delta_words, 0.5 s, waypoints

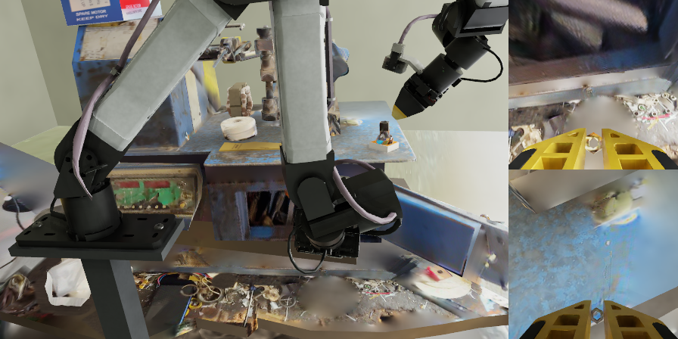R 274 247 803, -59 74 32, 54 6 84, 7. L 92 399 595, 15 65 75, 96 7 -26, 9. Camera 545, -4 40 92, 100 9 0

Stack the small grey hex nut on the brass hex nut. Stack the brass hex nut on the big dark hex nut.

R right 6 up 34 near 1 tipaway 5 ccw 11 tipleft 1 close 5 L right 48 up 94 away 4 tipaway 2 ccw 6 tipright 5 close 5
